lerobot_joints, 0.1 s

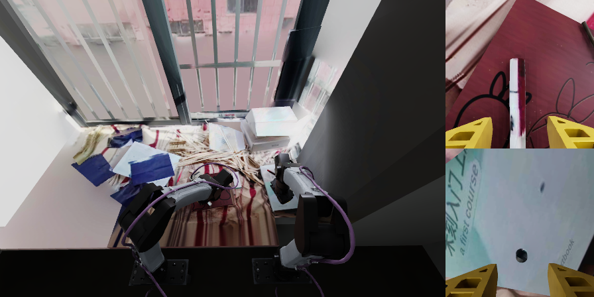R joints -5 93 56 -49 9 65, 279 -278 56, 6 -16 -98, -94 -34 0, 34. L joints -41 104 61 -41 -31 -79, 302 78 44, 40 32 -86, 63 -77 0, 39. Camera -54 -26 821, 63 1 -78, -1 -100 -2
{"right_j1.pos": -4.6, "right_j2.pos": 92.7, "right_j3.pos": 56.3, "right_j4.pos": -49.4, "right_j5.pos": 9.0, "right_j6.pos": 64.9, "right_grip.pos": 37, "left_j1.pos": -41.2, "left_j2.pos": 104.1, "left_j3.pos": 61.4, "left_j4.pos": -41.3, "left_j5.pos": -30.7, "left_j6.pos": -78.8, "left_grip.pos": 41}

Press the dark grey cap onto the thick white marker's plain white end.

{"right_j1.pos": -5.0, "right_j2.pos": 93.9, "right_j3.pos": 55.1, "right_j4.pos": -47.0, "right_j5.pos": 9.0, "right_j6.pos": 64.6, "right_grip.pos": 37, "left_j1.pos": -41.2, "left_j2.pos": 105.4, "left_j3.pos": 58.8, "left_j4.pos": -37.5, "left_j5.pos": -30.7, "left_j6.pos": -78.2, "left_grip.pos": 41}
